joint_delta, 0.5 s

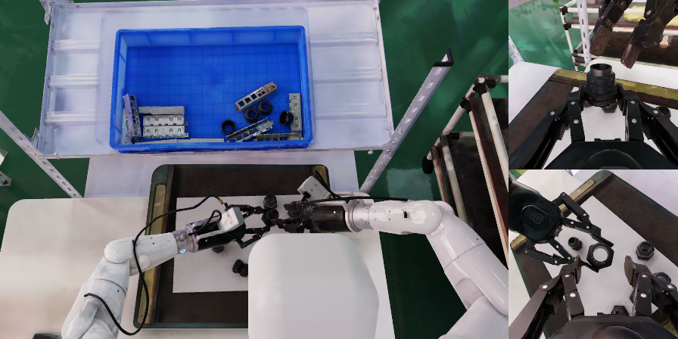R joints 86 -46 -74 71 -65 -50 51, 472 -43 255, 24 69 -68, 78 -55 -29, 53. L joints -60 59 50 -43 44 57 23, 476 -15 214, 37 -86 -35, -93 -37 -6, 40. Camera 69 30 1441, 41 0 -91, 0 -100 0

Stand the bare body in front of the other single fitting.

R487480500487497518494501 L500500500500500500500460
